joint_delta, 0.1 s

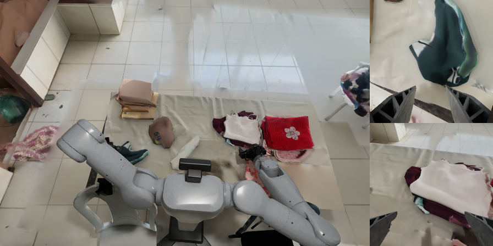R joints 13 28 -46 -131 66 14 -7, 351 -310 173, 78 20 -59, 25 -97 0, 82. L joints 109 57 -41 -123 -49 -13 2, 266 456 169, 37 3 -93, -90 -25 -36, 37. Camera -188 28 1292, 51 2 -86, 7 -100 1

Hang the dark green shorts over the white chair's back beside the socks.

L509476474532401496426501
